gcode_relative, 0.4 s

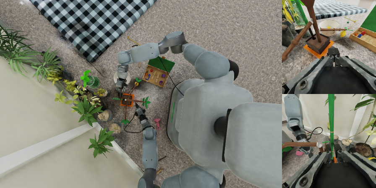R 454 -43 270, 1 94 -34, 100 -2 -2, 10. L 340 -26 117, 49 -71 -50, -82 -57 0, 0. Camera 286 -44 1251, 2 -6 -100, -99 -15 -1

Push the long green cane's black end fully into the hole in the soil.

T1 G91 G1 X-0.2 Y0.7 Z-8.7 A0.0 B0.0 C0.0 S0.0
